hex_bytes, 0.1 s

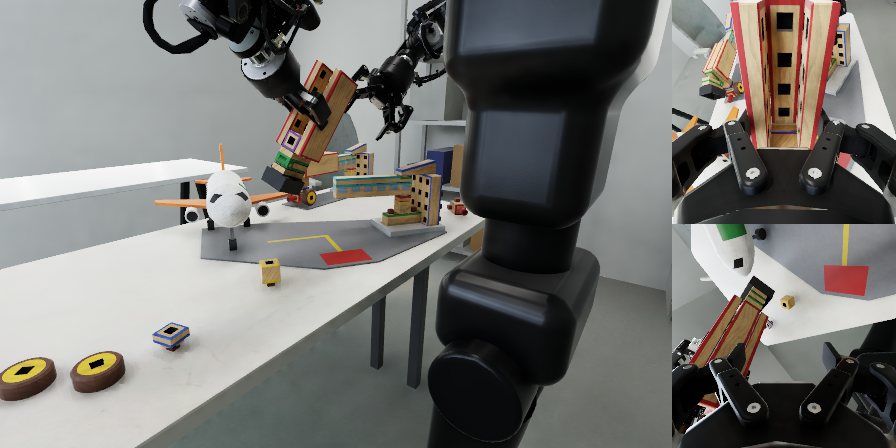R 53 31 774, -51 67 -54, 78 62 3, 82. L -49 15 698, 33 52 79, 75 36 -55, 64. Camera 296, 0 29 96, 100 0 0

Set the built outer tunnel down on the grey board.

8037D081C8497C38CF0D780280E8047EF7EF803BC8
